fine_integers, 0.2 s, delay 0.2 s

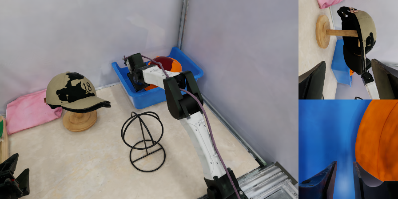R 635 -295 47, 70 -14 -70, 2 -97 22, 26. L 324 239 163, 99 -8 -15, 15 -1 99, 69. Camera -114 -7 736, 65 -30 -70, -42 -91 -1
63478,-29503,4726,27237,1557,11010,2579,32400,23940,16316,13577,12556,10754,6936

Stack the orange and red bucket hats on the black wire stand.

63197,-29687,4675,27227,1560,10842,2690,32393,23946,16295,13557,12560,10758,6952
